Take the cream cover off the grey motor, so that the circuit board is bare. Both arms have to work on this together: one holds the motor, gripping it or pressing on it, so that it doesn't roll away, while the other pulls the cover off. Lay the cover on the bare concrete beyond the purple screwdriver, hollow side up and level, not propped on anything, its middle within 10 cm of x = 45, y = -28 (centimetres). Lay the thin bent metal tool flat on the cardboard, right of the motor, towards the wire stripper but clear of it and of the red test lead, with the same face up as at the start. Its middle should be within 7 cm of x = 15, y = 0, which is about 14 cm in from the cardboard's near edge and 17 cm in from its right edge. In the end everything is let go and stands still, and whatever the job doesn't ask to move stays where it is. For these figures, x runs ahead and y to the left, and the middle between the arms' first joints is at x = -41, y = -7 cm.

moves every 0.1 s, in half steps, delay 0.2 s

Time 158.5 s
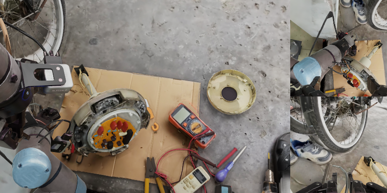C567 R415697320468567567590500543022 L444627293493600505523497597088

R529484470500498500490
R529486472
R529486470
R531486470500496500490
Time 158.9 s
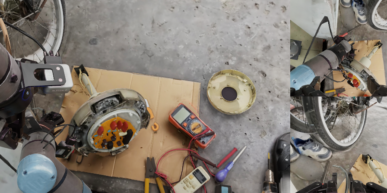C567 R419695316468568566590500544022 L444627293493600505523497597088

R532486469
R532486467
R532486469
R531486471
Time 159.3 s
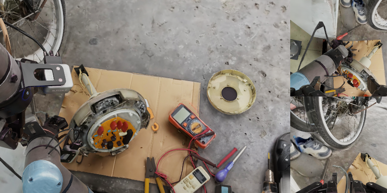C567 R422693312467568565589500545022 L444627293493600505523497597088

R531488471500498500490
R534492473
R536494472
R538494471500496500490
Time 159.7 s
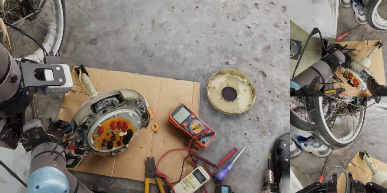C567 R426691308466568565589500546022 L444627293493600505523497597088

R539494470
R539494470
R539496470
R530496479
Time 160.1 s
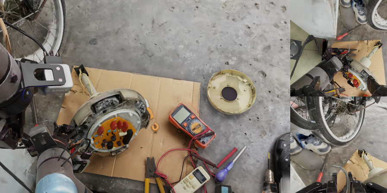C567 R430691304466568565588500547022 L444627293493600505523497597088

R530498479
R532498478500498500490
R536500476
R539500475
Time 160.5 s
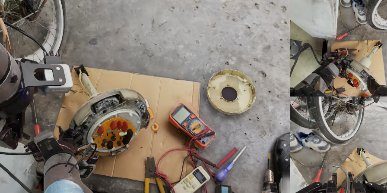C567 R434690301465568564588500548022 L444627293493600505523497597088

R539500475498498501490
R541500474
R541500474498498501490
R534500477
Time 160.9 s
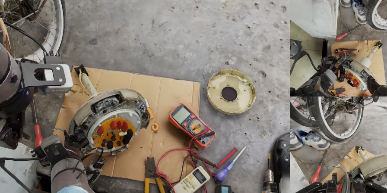C567 R439690298465568564587500548022 L444627293493600505523497597088

R534502479
R535506481500498500490
R538508482
R540510483
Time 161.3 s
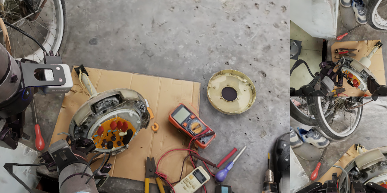C567 R443690295464569563587500549022 L444627293493600505523497597088

R542510482499498498490
R544510481
R544512481
R535508485
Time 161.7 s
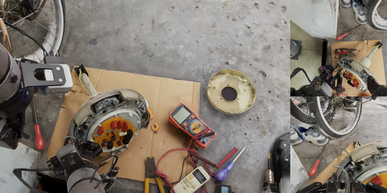C567 R448691292464569563587500550022 L444627293493600505523497597088

R536510487
R537512489
R538514488498498501490
R542516486
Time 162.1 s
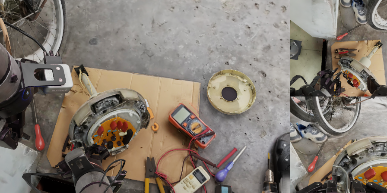C567 R453693290464569562586500550022 L444627293493600505523497597088

R544516486
R544516486
R545516488
R537512489
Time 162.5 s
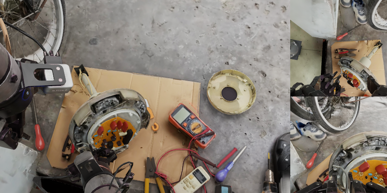C567 R457694289463570561586500551022 L444627293493600505523497597088

R537514491499500498490
R538516492
R541518494
R543520493
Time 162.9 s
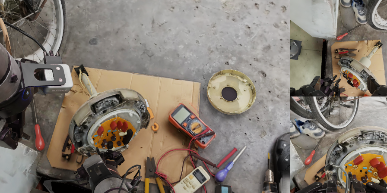C567 R462696287463570561586500551022 L444627293493600505523497597088

R543522493497498499490
R543522493
R543522493
R534518494
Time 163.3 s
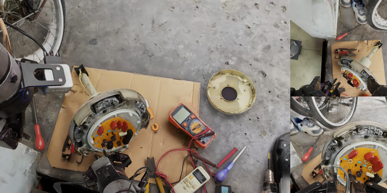C567 R467698286464571561586500551022 L444627293493600505523497597088

R535520496
R536522498
R537524500
R539526501
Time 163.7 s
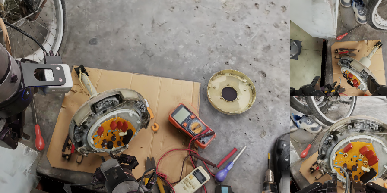C567 R472701285463571560585500552022 L444627293493600505523497597088

R541528500
R541530500
R541530500
R535526500
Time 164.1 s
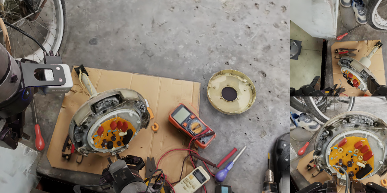C567 R476704285463571560585500552022 L444627293493600505523497597088

R534526503499500498490
R534526503
R536528504
R538530503
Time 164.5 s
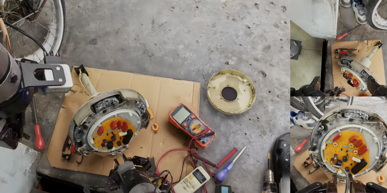C567 R481707284463571560585500552022 L444627293493600505523497597088

R538532503497500499490
R541534504
R541534504
R530526505
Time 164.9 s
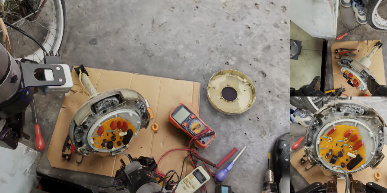C567 R485710285464572559585500552022 L444627293493600505523497597088

R528528505
R529528507
R530532509
R533534510
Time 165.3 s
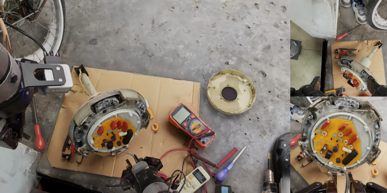C567 R489713285464572559585500552022 L444627293493600505523497597088

R533536512
R533538512
R531534511
R531536513
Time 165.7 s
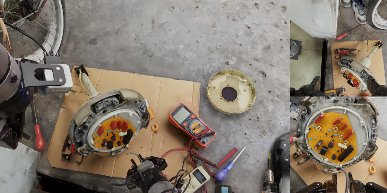C567 R492716286464572559585500552022 L444627293493600505523497597088

R531536513
R532536515
R532538515500498500490
R532538515
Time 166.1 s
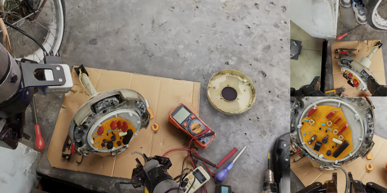C567 R496721287464572559585500552022 L444627293493600505523497597088

R532538515
R527532512
R524532516
R521532519
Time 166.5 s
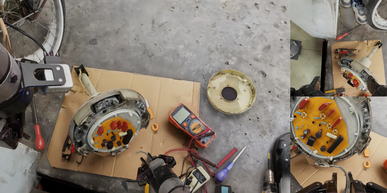C567 R500725289463572559585500553022 L444627293493600505523497597088

R521534524
R521536528
R521536528
R519536529
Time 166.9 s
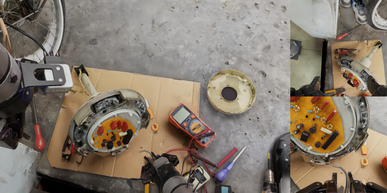C567 R503729291463572558585500553022 L444627293493600505523497597088

R517534530
R514532529
R514530527
R511528526
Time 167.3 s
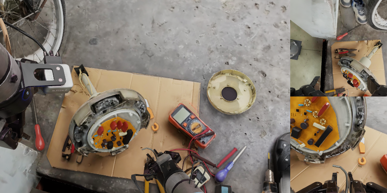C567 R505733294463572558585500553022 L444627293493600505523497597088

R510526524
R509522520
R508520518
R508518518
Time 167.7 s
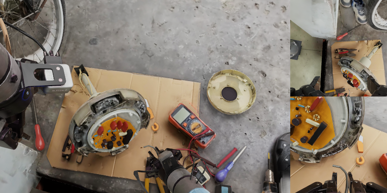C567 R507736297463572558585500553022 L444627293493600505523497597088

R507518517
R507516517
R506514515
R505514513
